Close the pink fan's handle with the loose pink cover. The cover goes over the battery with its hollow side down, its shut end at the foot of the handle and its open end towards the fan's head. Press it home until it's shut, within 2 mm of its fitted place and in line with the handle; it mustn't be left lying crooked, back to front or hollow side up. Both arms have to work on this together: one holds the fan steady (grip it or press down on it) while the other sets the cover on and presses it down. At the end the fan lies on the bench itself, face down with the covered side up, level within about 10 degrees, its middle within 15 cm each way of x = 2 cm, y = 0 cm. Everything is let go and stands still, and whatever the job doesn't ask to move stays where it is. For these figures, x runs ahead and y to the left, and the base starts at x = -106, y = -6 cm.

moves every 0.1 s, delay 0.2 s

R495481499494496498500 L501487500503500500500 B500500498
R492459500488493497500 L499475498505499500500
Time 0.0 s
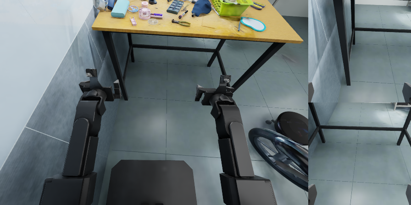C560 R565613338500538593600499500099e577608219 L451609338501534594600498500099e439609218

R492430506494490496500 L500465498507499501500
R492419511497490495500 L501462498508500501500
R492428507494491495500 L501462499508500500500
R489432506493490496500 L500460500508499500500
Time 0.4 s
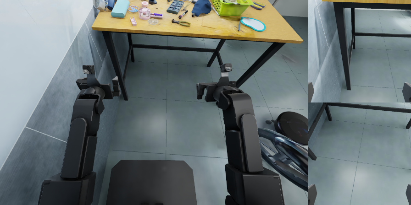C560 R562601335492561579599497512099e581607229 L452600338501528596600499500099e439609218

R490433506494490495500 L501459500508499500500
R491434505494490495500 L501460500509499501500
R490437504492490496500e641356588 L502461499509499500500
R505443498488490486500e621333580 L503462499508500500500
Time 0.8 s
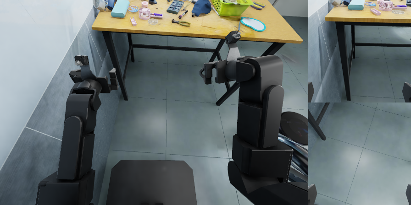C560 R552580336477572565596505528099e595591253 L452587338500520598600500500099e440609221

R503440497487490486500e568343565 L504461499508500500500
R496439497488489489500e529369545 L504460499509500500500
R494441500490490492500 L504460498509500500500
R496444504491493494500 L504462498508500500500
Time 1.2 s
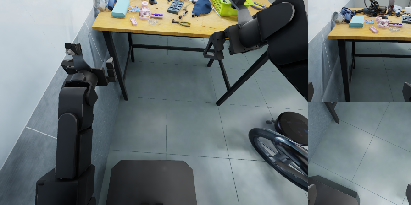C560 R550559334477587544590501544099e624545278 L453574337501511599600500499099e440609224

R501467508495498497500e499446506 L503474499506499500500
R507483511502502498500 L501487499503499500500
R507501503 L501497498
R505501502 L500497499
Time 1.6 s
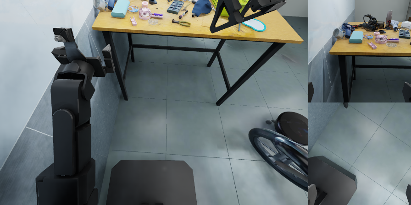C560 R547545334478591535586501552099e625519285 L454565337500505600600500499099e441609228

R504499502 L500497499
R504499502 L501497499
R504499502 L500497499
R504499502 L500497499
R504499502 L500497499
R504499502 L500497499
R503499502 L500497499
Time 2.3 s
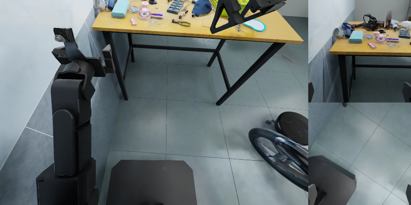C560 R548545335479592534586500551099e625519284 L454565337500505600600500500099e441609228

L500498499
hold
hold
hold
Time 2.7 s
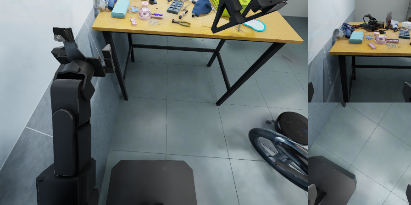C560 R549545335480592534586500550099e625519285 L454565337500504600600500500099e441609229

B504497502
B508494505
B512491507
B515488508
B516487509
B516487509
B516487509
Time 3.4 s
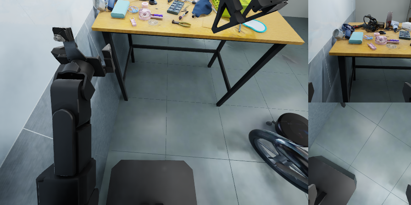C561 R549543331480592534587500550099e625516280 L454562334501504600600500499099e440607225

B516487509
B516487509
B516487509
B517487509
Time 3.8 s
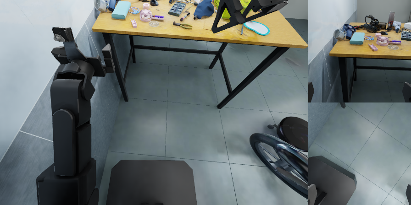C561 R550545337480592534587500550099e627518286 L455564339500504600600500500099e442609230

B517487509
B517487509
B516487509
B516488509
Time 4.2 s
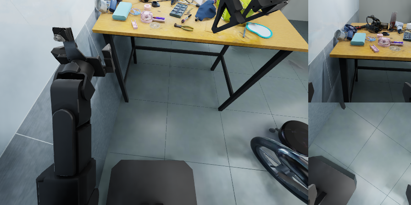C561 R550545335480592534586500550099e626518284 L455564337500504600600500500099e442609228

B516488509
B516488509
B516487509
B516487509
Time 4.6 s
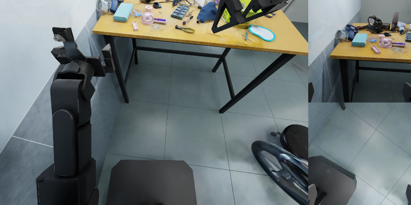C561 R547550336480592534586500550099e624523285 L453569338500504600600500500099e440614229

B517487509
B517487509
B517487509
B516487509
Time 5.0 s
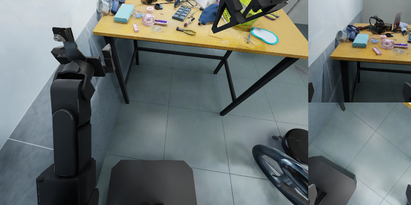C560 R550545334480592534587500550099e626518283 L455564337500504600600500500099e442609228

B516487509
B516487509
B516487509
B516487509
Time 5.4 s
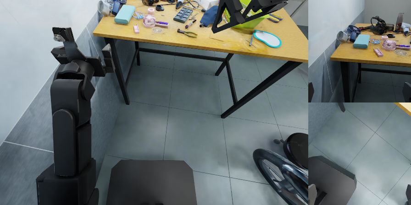C560 R553547335479592534586500551099e630520284 L458566336499504600600500501099e446611227

B517487509
B517487509
B517487509
B516487509
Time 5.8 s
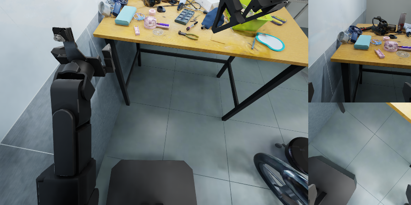C560 R551548336480592534587500550099e628521285 L456567338500504600600500500099e443612229

B516487509
B516488509
B516488509
B516487509
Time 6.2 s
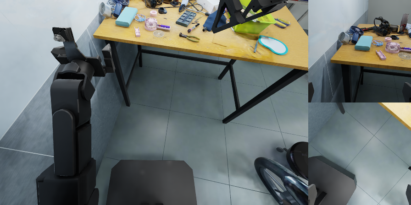C560 R550545334480592535587500549099e626519282 L456565337501504600600500499099e442610228

B516487509
B516487509
B517487509
B517487509
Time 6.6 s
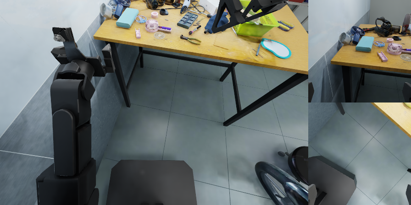C560 R549547333480592535587500549099e626520281 L455566336501504600600500499099e441611227

B517487509
B516487509
B516487509
B516487509
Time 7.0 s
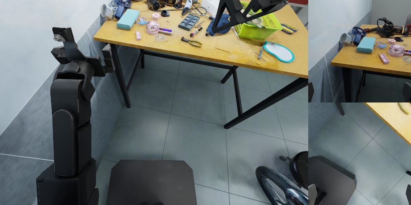C560 R549542333480592534587500550099e625515282 L454561336501504600600500499099e440606227

B516487509
B516487509
B516487509
B516487509
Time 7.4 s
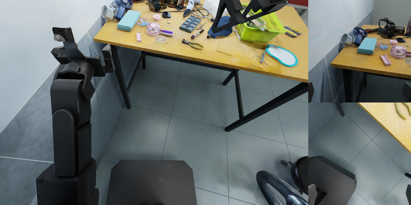C560 R549545334480592534587500550099e626518282 L455564337501504600600500499099e441609228

B516487509
B516487509
B516487509
B517487509
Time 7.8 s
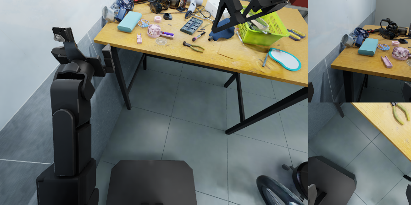C561 R551546330480592534587500550099e627520279 L456565333501504600600500499099e442611224

B517487509
B517487509
B516487509
B516487509
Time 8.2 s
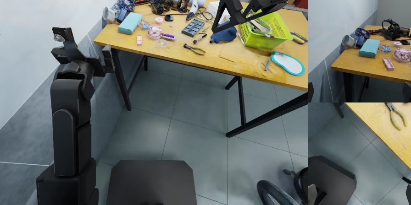C560 R555547336479592534586500550099e632521285 L460567338500504600600500500099e447612229

B516487509
B516487509
B516487509
B516487509
